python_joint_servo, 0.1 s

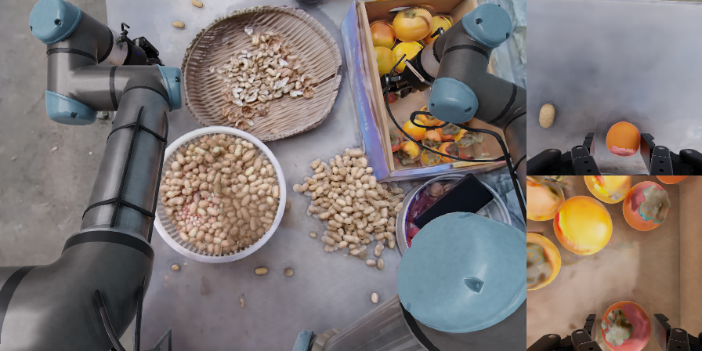R joints 61 -58 93 -121 -84 -30, 626 -376 31, -1 13 -99, -1 99 13, 62. L joints 84 -49 83 -127 -114 84, 713 165 32, 0 -41 -91, 100 0 0, 52. Camera 354 39 884, 13 -9 -99, -13 -99 7
right.servo_j([1.059, -1.010, 1.626, -2.120, -1.460, -0.522])
right.gripper.move(0.062)
left.servo_j([1.475, -0.853, 1.450, -2.208, -1.989, 1.468])
left.gripper.move(0.052)

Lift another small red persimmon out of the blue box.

right.servo_j([1.059, -1.009, 1.627, -2.122, -1.460, -0.520])
right.gripper.move(0.022)
left.servo_j([1.484, -0.873, 1.439, -2.172, -1.990, 1.478])
left.gripper.move(0.082)
